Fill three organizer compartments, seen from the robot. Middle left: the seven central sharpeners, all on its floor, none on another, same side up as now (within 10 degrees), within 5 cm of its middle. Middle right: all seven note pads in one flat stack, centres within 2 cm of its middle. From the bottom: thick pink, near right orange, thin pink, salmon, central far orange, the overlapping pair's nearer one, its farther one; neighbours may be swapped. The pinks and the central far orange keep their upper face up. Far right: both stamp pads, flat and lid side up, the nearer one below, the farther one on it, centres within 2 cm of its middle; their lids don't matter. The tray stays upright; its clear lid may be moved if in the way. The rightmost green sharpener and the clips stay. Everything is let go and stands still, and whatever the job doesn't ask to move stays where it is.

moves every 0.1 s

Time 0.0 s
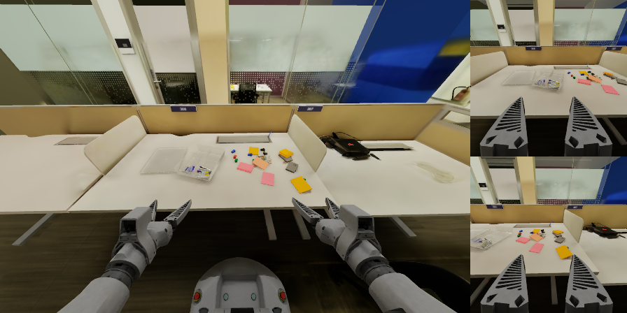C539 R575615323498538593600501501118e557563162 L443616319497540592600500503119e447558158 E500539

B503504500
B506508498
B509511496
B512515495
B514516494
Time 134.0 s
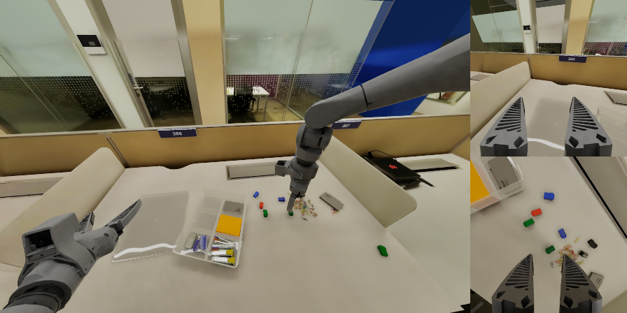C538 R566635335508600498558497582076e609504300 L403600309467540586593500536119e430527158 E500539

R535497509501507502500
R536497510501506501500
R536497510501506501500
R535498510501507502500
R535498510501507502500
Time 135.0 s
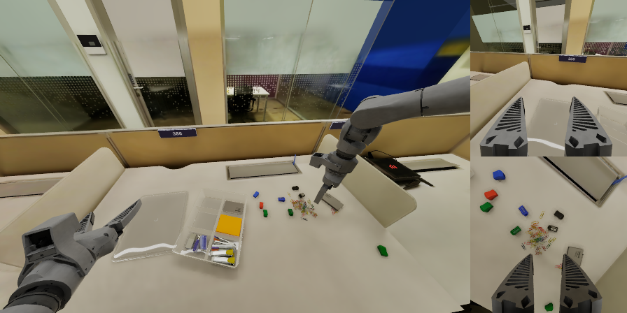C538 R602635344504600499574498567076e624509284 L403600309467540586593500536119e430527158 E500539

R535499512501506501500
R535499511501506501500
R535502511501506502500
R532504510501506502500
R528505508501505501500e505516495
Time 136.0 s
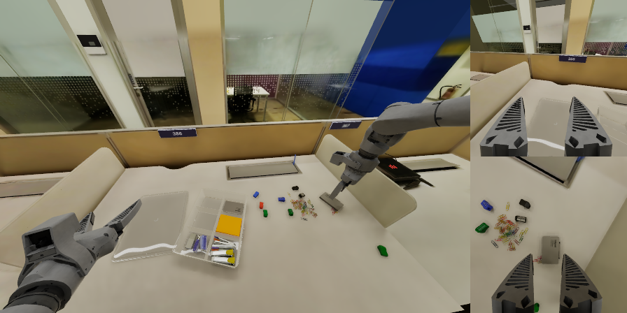C538 R625640351500600500584500555076e627517281 L403600309467540586593500536119e430527158 E500539

R505506502
R503504502
R502504502500501501500
R502503503
R502503502
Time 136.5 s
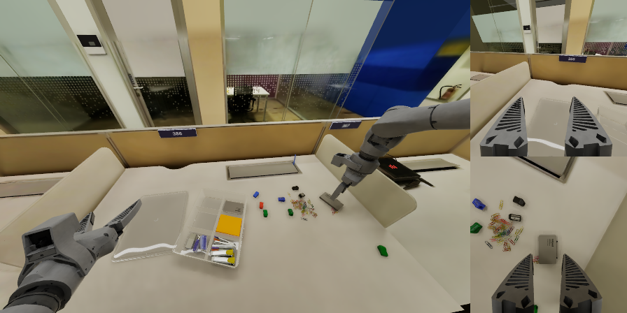C538 R628642351500600500585500553076e627518282 L403600309467540586593500536119e430527158 E500539

R501503502501501501500e501506499
R500501502e501506498
hold
hold
hold
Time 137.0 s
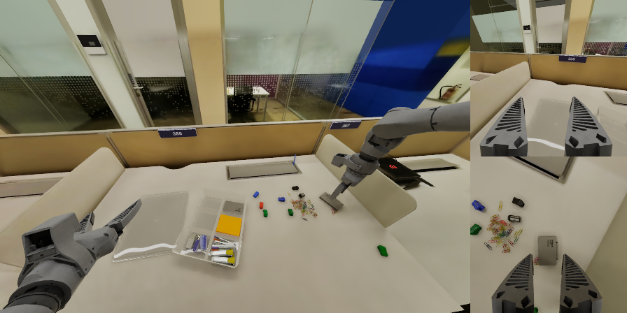C538 R628643352499600500585500552076e627520282 L403600309467540586593500536119e430527158 E500539

hold
hold
hold
hold
R498512500500499500500
R497524500
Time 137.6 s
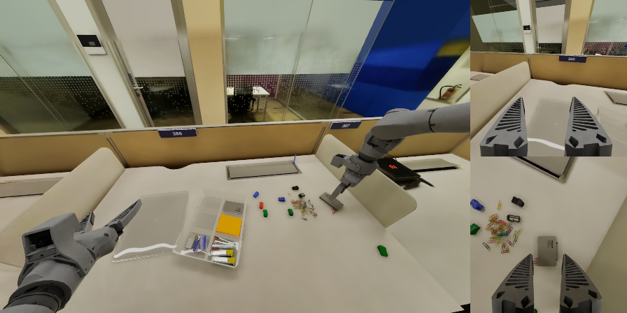C538 R628645352500600501585500553076e627521282 L403600309467540586593500536119e430527158 E500539

R499529499
R500528499
R500519500
R500512500
R499506502
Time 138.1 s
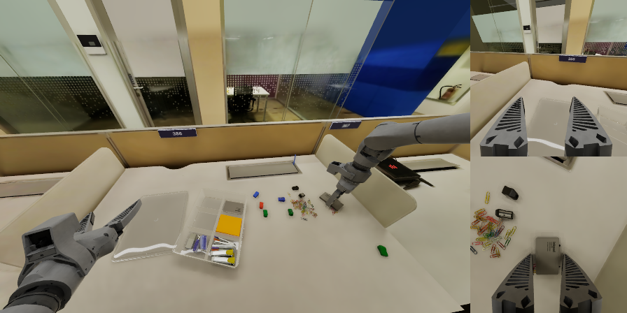C538 R628655351500600500585500553076e626525284 L403600309467540586593500536119e430527158 E500539

R499504502
R499501502500500500472
R499500502500500500472
R499500502500500500487
R499500502500500500491
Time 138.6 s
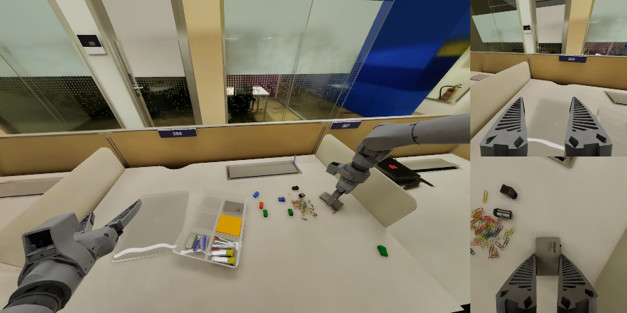C538 R628656352500600500585500553058e626526285 L403600309467540586593500536119e430527158 E500539

R499500501500500501491
R498500501500500501491
R499489500
R499478500
R488464499500496500490
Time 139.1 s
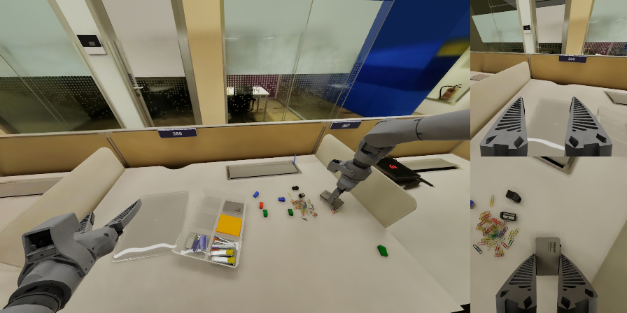C538 R626650352499600499584501554058e626523284 L403600309467540586593500536119e430527158 E500539

R477455499501492499490e505484488
R468463500501492500490e504489492
R465476499501493501490
R467484498500494500490
R465486499500494500490
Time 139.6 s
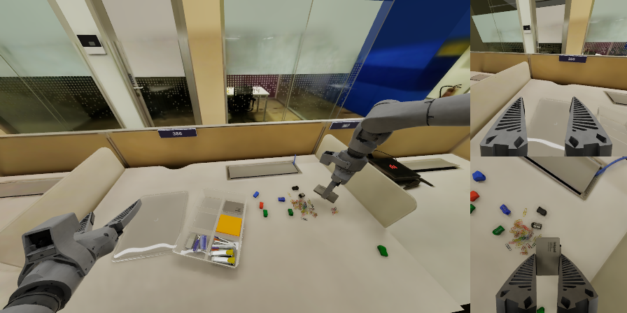C538 R611637350499600500577501564058e627518282 L403600309467540586593500536119e430527158 E500539

R465490499500493499490
R464492498500493500490
R464494497500493500490
R464496496500493499490
R464497496500493499490
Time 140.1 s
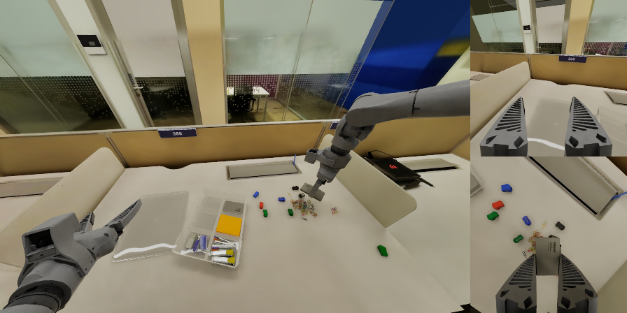C538 R592633350499600501570500572058e623515287 L403600309467540586593500536119e430527158 E500539

R464499496500493500490
R464500495499493500490
R464501495499493499490e485490518
R464501496500493499490e483489519
R464500498501493499490
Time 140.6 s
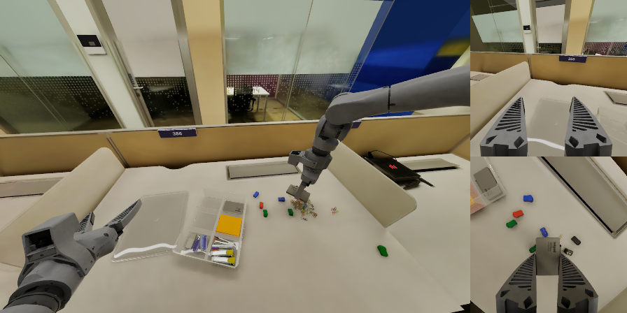C538 R574633347499600500562500579058e617512295 L403600309467540586593500536119e430527158 E500539

R464500499500493500490
R463501497500493500490
R463501497500493500490
R463501497500493499490
R463502497500493499490
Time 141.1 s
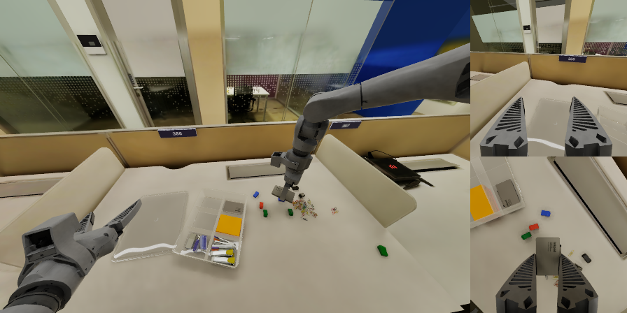C538 R556633346500600500552500585058e608510303 L403600309467540586593500536119e430527158 E500539

R463502498500493500490
R463501498500493500490e474493516
R463501498500493500490e472492516
R464500500501493499490
R464499500501494500490
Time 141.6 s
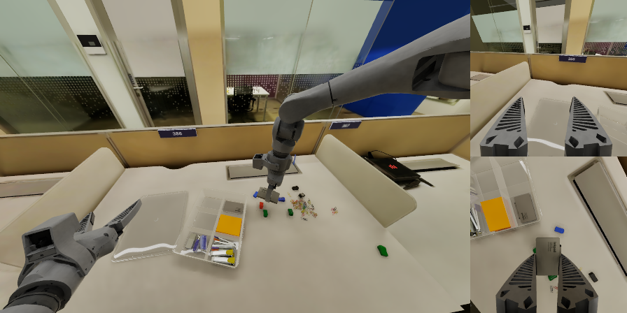C538 R537633344500600500542500591057e595508311 L403600309467540586593500536119e430527158 E500539

R463501499500493500490
R463501498500493500490
R462501496500494500490
R463501496500494500490
R463501498500493499490
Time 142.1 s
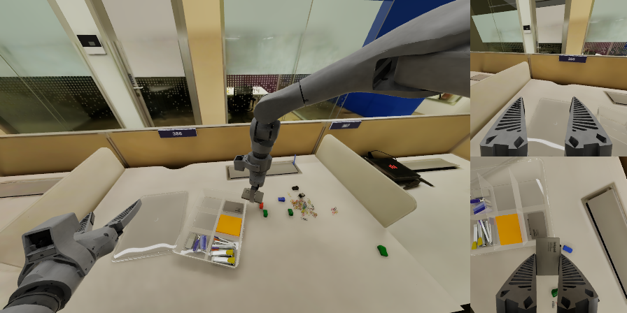C538 R519633343499600500532500595057e581509316 L403600309467540586593500536119e430527158 E500539

R464502496500493499490
R466502496500494500490
R470503496500495500490
R475502497500495500490e474498502
R480502497499496499490e477496500
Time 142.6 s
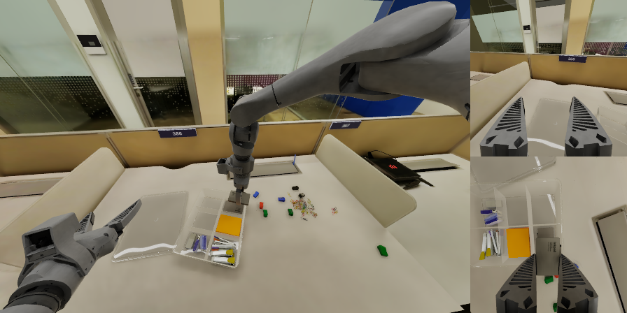C538 R504634341499600499524501597057e568510318 L403600309467540586593500536119e430527158 E500539

R488500501
R492503503501498500490
R494505502
R493505501500498500490
R493504501
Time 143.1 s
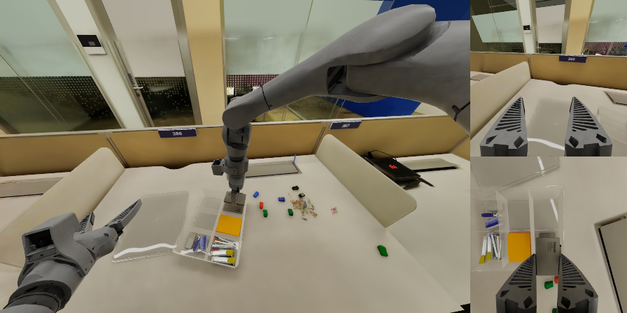C538 R500635341500600499521501598057e562511319 L403600309467540586593500536119e430527158 E500539

R494504500500498500490e491497499
R494504500e492496499
R495502502
R495502501501499500490
R497502500
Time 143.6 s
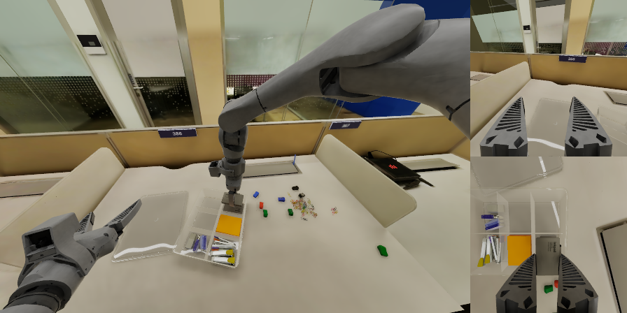C538 R497637341500600500519500598057e559511318 L403600309467540586593500536119e430527158 E500539

R498502500
hold
hold
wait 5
R503514500
R506527500
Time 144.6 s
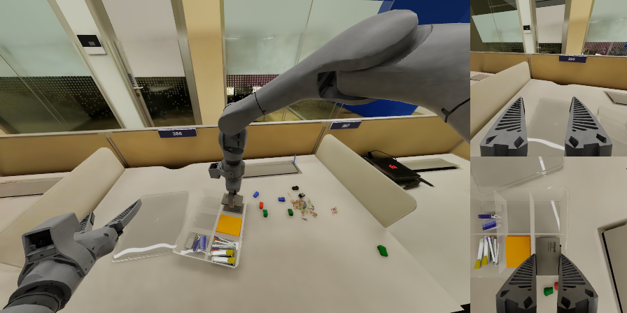C538 R497640341500600500519500598057e559513319 L403600309467540586593500536119e430527158 E500539

R505532500
R501530500
R499521500
R500513500
R500507502e501510501
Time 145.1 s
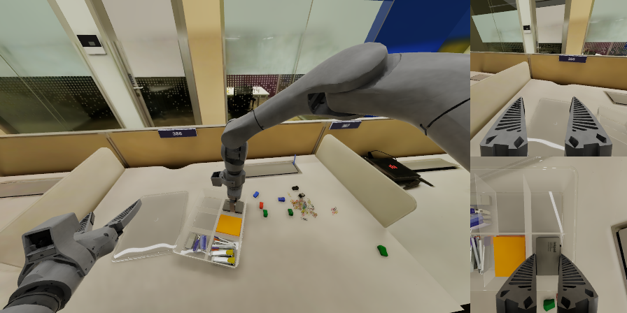C538 R498651340500600500519500598057e559520320 L403600309467540586593500536119e430527158 E500539

R500504502e501509501
R500501501500500500514
R501500501500500500505
R500499502
hold
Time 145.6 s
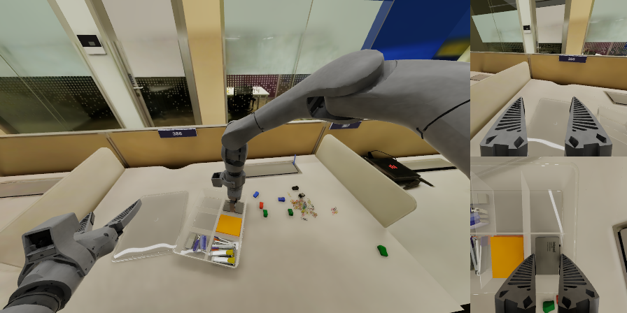C538 R498652341500600500519500598062e559522320 L403600309467540586593500536119e430527158 E500539

hold
hold
hold
R500487500
R500474500
R505458501500498500493
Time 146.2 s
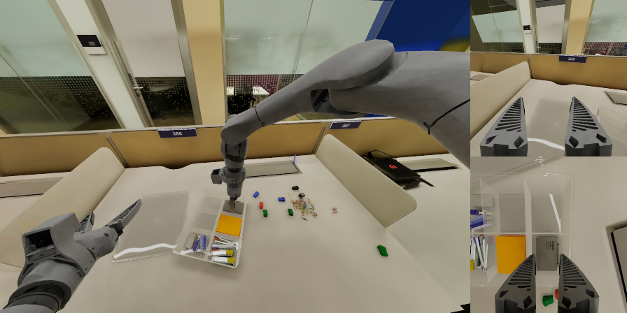C538 R498646341500600499518501598060e561518319 L403600309467540586593500536119e430527158 E500539

R511448502500497500493
R524464507501495500490
R534485510501494500494
R538497507500494500500
R536498506500494500494
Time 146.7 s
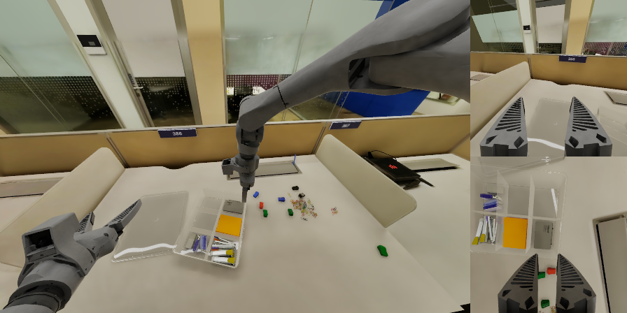C538 R512635344500600500509500600047e572507317 L403600309467540586593500536119e430527158 E500539

R536498506500494500494e533497494
R536498506500494500500e534499492
R536500504499494501494
R537500504499494501494
R535498506500494501500
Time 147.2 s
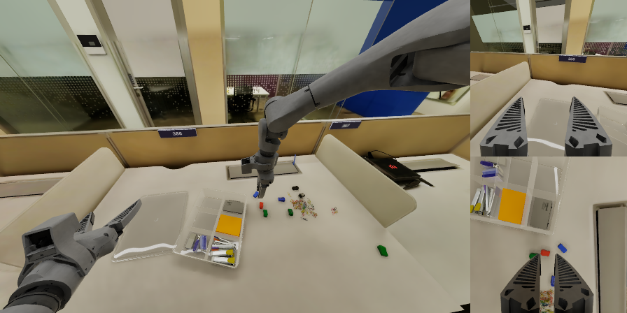C538 R530635348500600500497500600036e588505313 L403600309467540586593500536119e430527158 E500539

R534498506500494500500
R534498506500493500500
R534498506500493501500
R534498505500494501500e528500484
R534498506499494501500e527502484
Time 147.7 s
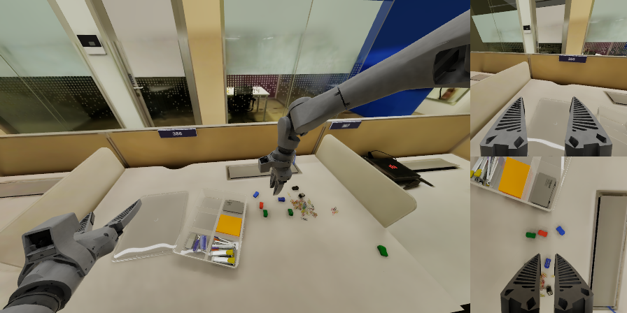C538 R548634351500600500485500599036e600503307 L403600309467540586593500536119e430527158 E500539

R535500504499494501500
R535499507500494501500
R535498507500494501500
R534497508500494501500
R534498508500494500500
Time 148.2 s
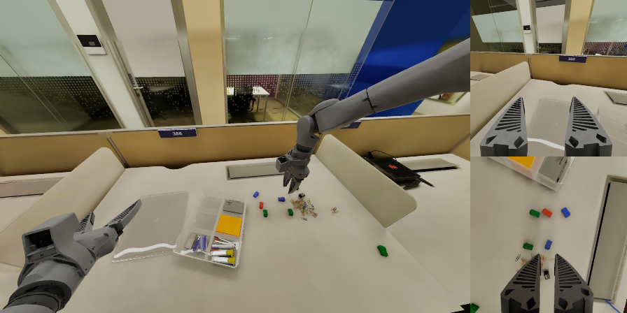C538 R566635355500600499474501596036e610503299 L403600309467540586593500536119e430527158 E500539

R535499508500494500500
R535500507500494501500e519510484
R533502507500494501500e519514484
R529506505500495501500
R524507503500496501500
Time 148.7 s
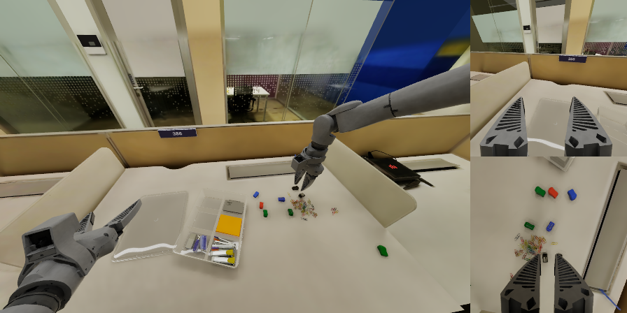C538 R583636359500600500463500593036e617507293 L403600309467540586593500536119e430527158 E500539

R521506501499497500500
R515504500499497500500
R511507499e507512495
R508509498500498500500e506514496
R505510498
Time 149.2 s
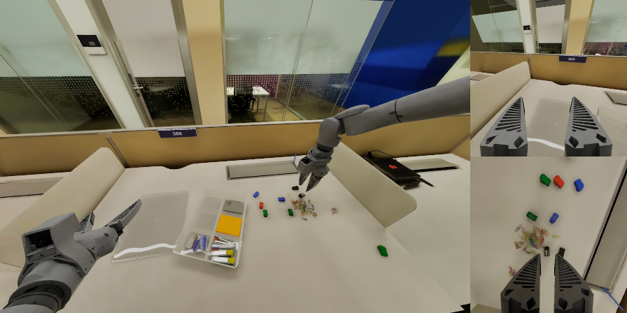C538 R589638360501600500460500591036e620511291 L403600309467540586593500536119e430527158 E500539

R503507499499499501500
R502505501
R503505501500498500500
R503505500
R502505501
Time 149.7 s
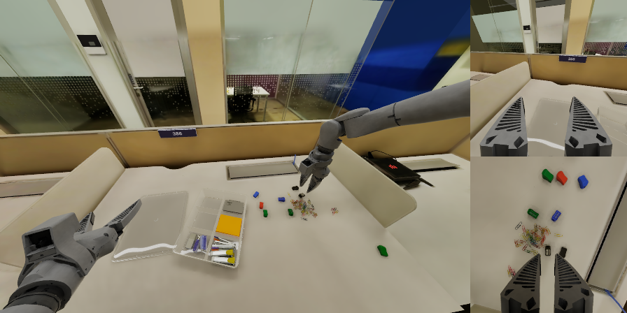C538 R591641360500600499458501591036e620513292 L403600309467540586593500536119e430527158 E500539

R501504500
R500502500e503506498
Re503505498
R500502498
R500502497
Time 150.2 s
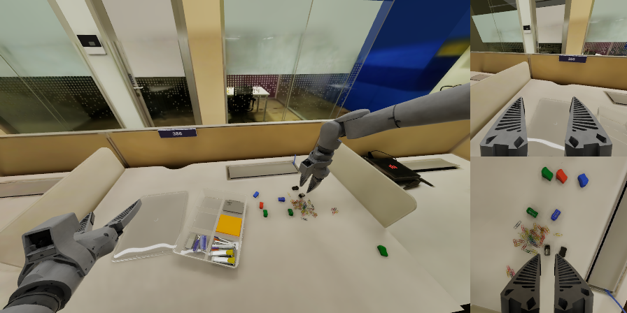C538 R591641360500600500458500591036e621515291 L403600309467540586593500536119e430527158 E500539

R500501498
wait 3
R500512499500499500500
R500524499
R500529499
R499527500
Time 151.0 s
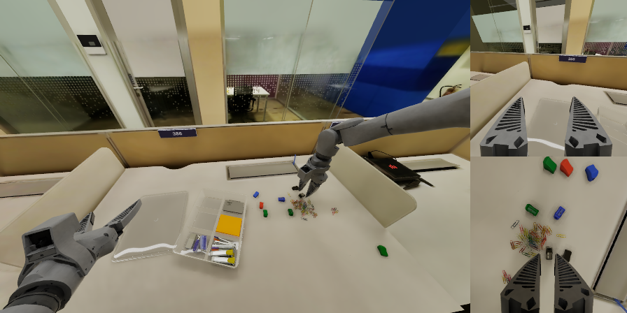C538 R592650359500600499457501590036e620518293 L403600309467540586593500536119e430527158 E500539

R498518502
R499511503
R499505504
R498503503
R498501504501499501472
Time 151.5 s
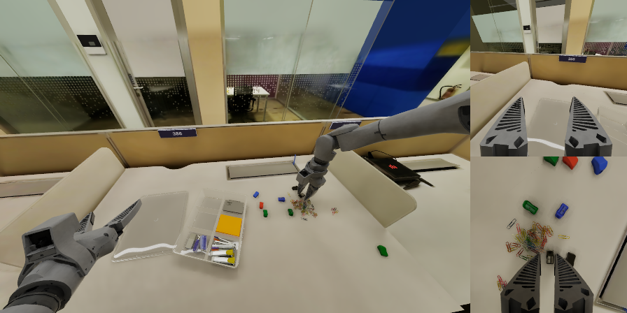C538 R592655358500600499457501590028e619521294 L403600309467540586593500536119e430527158 E500539

R498500504501499501472
R499499504501500500489
R499499504501500500491
R498499504501500500491
R498499503501500500491
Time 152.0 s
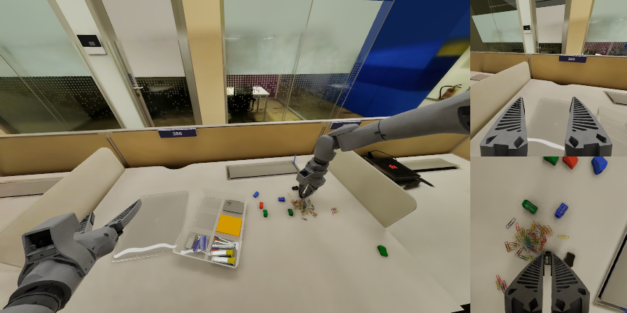C538 R592655359500600499457501590018e619521294 L403600309467540586593500536119e430527158 E500539

R498488502
R498478501
R489464497500496501490e507488489
R479456493500492502490e508485486
R470463493501492503490
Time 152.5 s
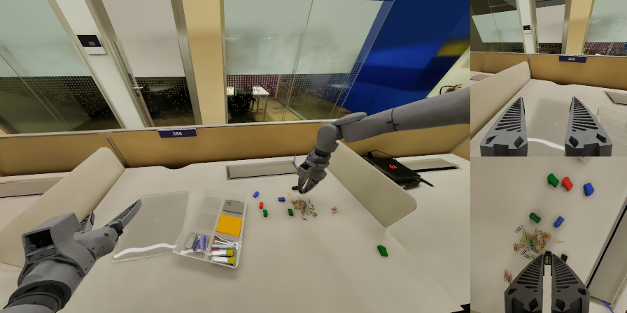C538 R585642357498600500450500587018e621516291 L403600309467540586593500536119e430527158 E500539

R467475492501493502490
R468482491501493501490
R467486491500493501490
R466489490500493501490
R465491488500494501490
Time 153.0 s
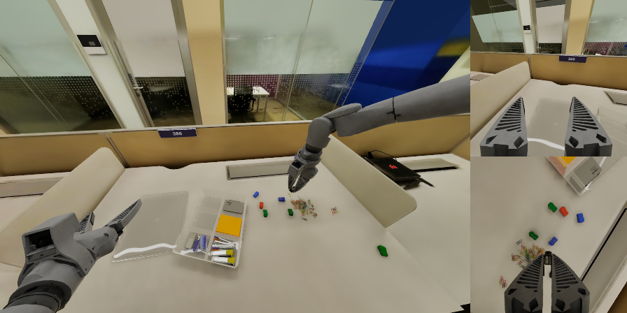C538 R569634353496600500440497580018e620511292 L403600309467540586593500536119e430527158 E500539

R464493488501494502490e496500506
R463495490501493502490e495502507
R465499487500493501490
R466500486500493501490
R464500487500494501490
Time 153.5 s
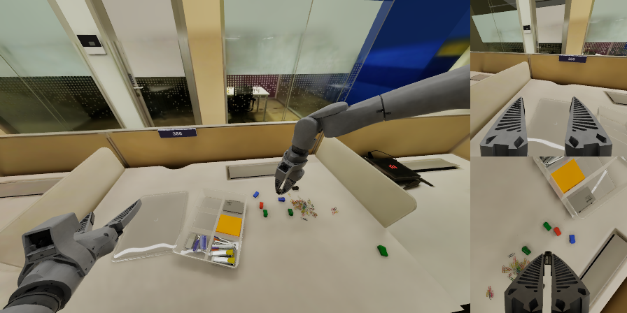C538 R551632348493600502431494572018e616511296 L403600309467540586593500536119e430527158 E500539

R464500487500494501490
R464501486500493501490
R464502486500493502490
R464502486500494502490e487506513
R464502486500494501490e486507514
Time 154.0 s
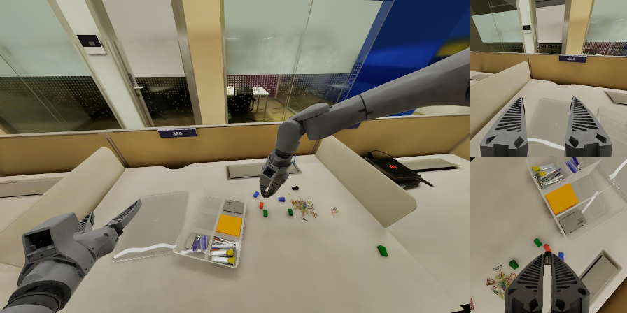C538 R533631343490599502423491564018e609510302 L403600309467540586593500536119e430527158 E500539

R466503484500493500490
R467503484500493500490
R465502485500493501490
R464502486500493501490
R464502486500494501490
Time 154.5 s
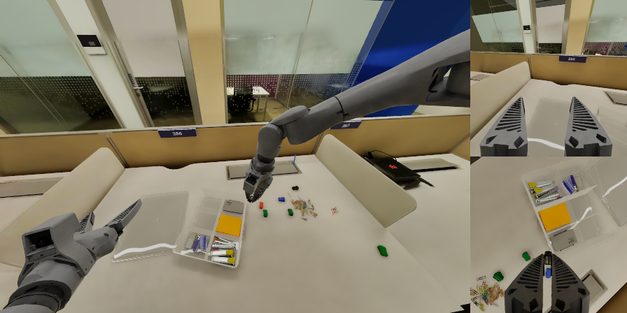C538 R515631337488599503416489554018e599512309 L403600309467540586593500536119e430527158 E500539

R465502486500494501490e480509513
R465502486500493501490e480511512
R467504486500493501490
R467503488501494501490
R466502489502494501490
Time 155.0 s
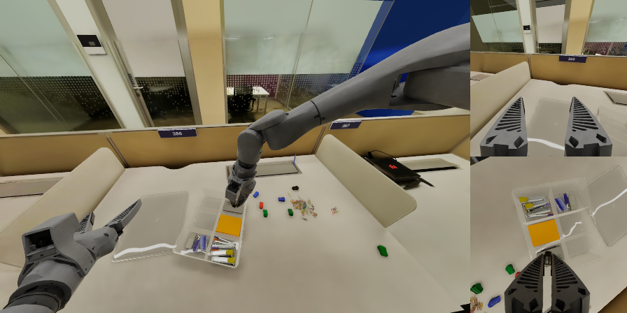C538 R498632331485599503411485543018e588515315 L403600309467540586593500536119e430527158 E500539

R465501489501494501490
R464501488501493501490
R464502488501493501490
R465502487501494501490e473512507
R465502489501494501490e473514506
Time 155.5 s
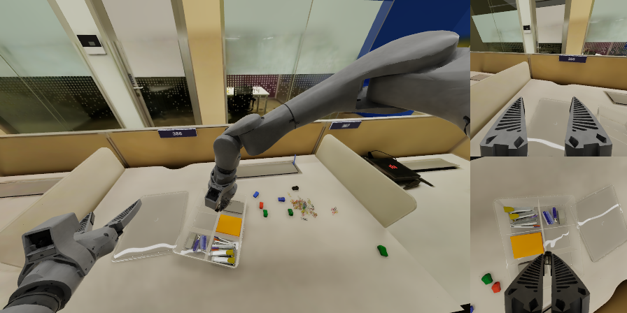C538 R481631326482598503407482533018e576518319 L403600309467540586593500536119e430527158 E500539

R467503488501494500490
R468503489501494500490
R479502492500496500490
R484505493500496500490
R485506494501496500490
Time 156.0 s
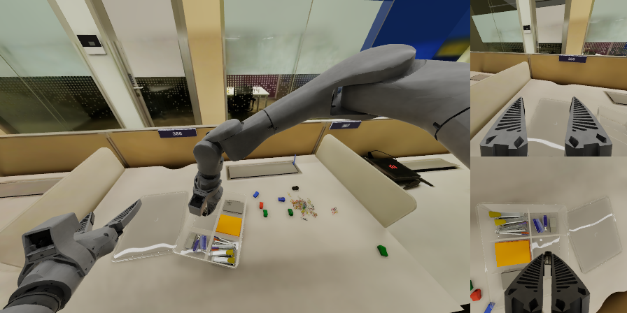C538 R467633321481598503405481524018e565522320 L403600309467540586593500536119e430527158 E500539

R485506494501497500490
R487505495500497501490
R489504497
R491504497500498500490
R492503498
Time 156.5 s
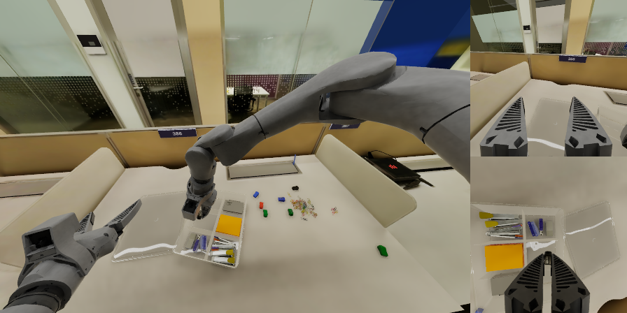C538 R462635319480598503404480520018e560524320 L403600309467540586593500536119e430527158 E500539

R494502498501499500490
R495502498
R495502498500499501490e498507500
R494502499e498507500
R497502499
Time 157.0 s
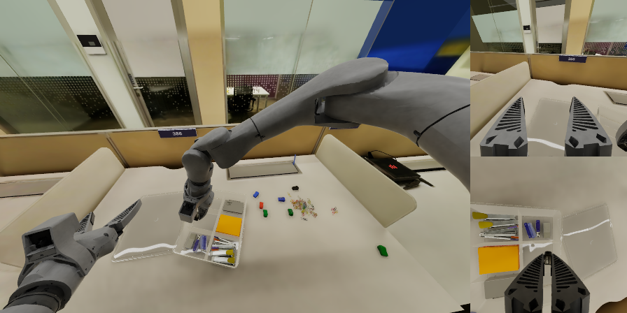C538 R459636319479598503404479519017e558526320 L403600309467540586593500536119e430527158 E500539

hold
hold
hold
hold
R498514499
R494528497
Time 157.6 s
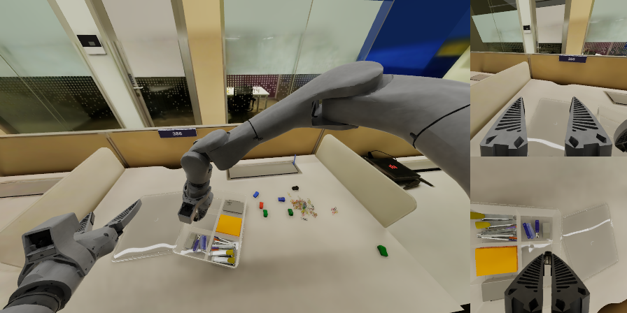C538 R458639318479598503404479518017e557528320 L403600309467540586593500536119e430527158 E500539

R494531496
R494525496
R496522498
R496522499
R497517500
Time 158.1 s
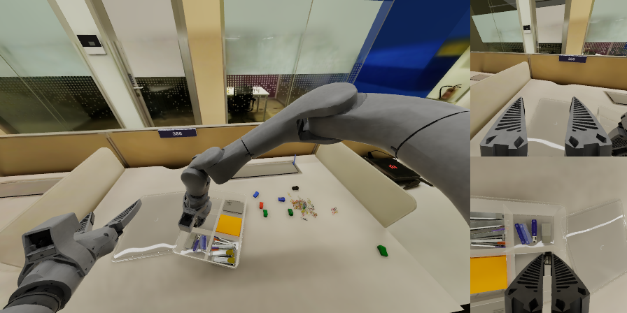C538 R456650317480598503404479519017e553535319 L403600309467540586593500536119e430527158 E500539

R498512499
R499508500
R500506500
R500503500501499500514
R500502500501499500505
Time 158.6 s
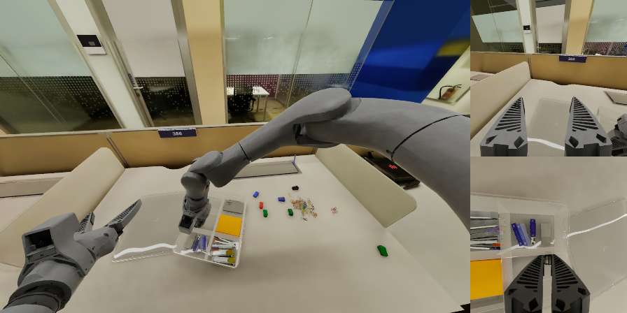C538 R455653317479598503404479518022e552537318 L403600309467540586593500536119e430527158 E500539

Re501505499
Re502505500
R502501499
hold
hold
R503487500
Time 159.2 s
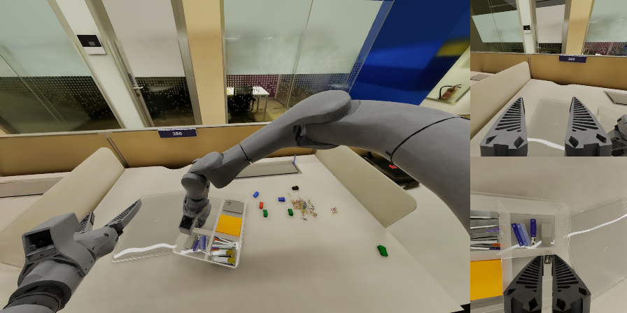C538 R455653317479598503404479518022e552538318 L403600309467540586593500536119e430527158 E500539

R505475499
R508458501500501500500
R512449502499502499500
R522464510499506499507
R531483516499509499507
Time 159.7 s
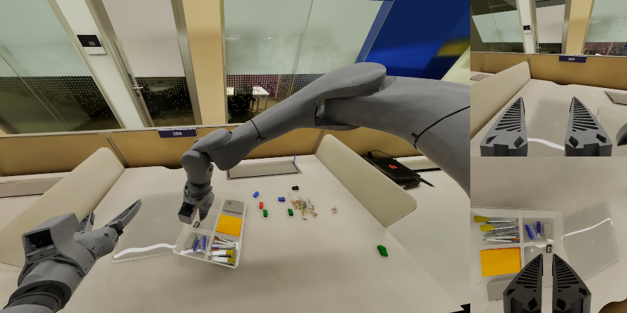C538 R462636318480598503405480523026e560527320 L403600309467540586593500536119e430527158 E500539

R536493516498510498505e532499500
R537496515498509498505e532502499
R535498515498509499505
R535500515498509499500
R537501515498510499505
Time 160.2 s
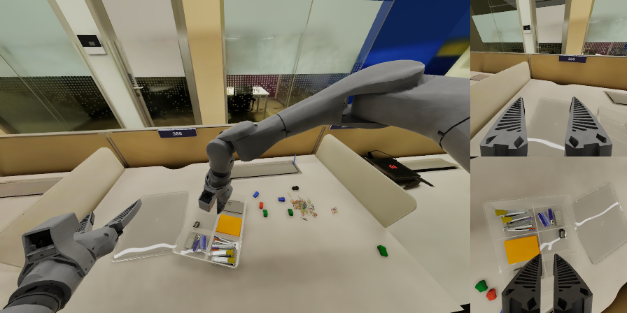C538 R479634326483598503409483538032e575526319 L403600309467540586593500536119e430527158 E500539

R537500515498510499505
R536500515498509499500
R535500516498509499500
R536500514498509498500
R536500513498509498500
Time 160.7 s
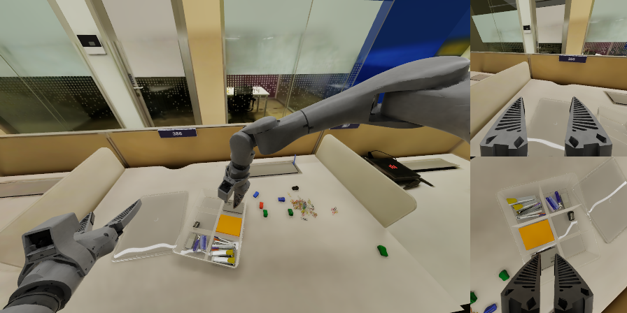C538 R496634333486599502416486552035e588525316 L403600309467540586593500536119e430527158 E500539

R536499514498510499500e527504489
R537499514498510499500e527505488
R535500514499509499500
R535501514499509498500
R537500515499509498500
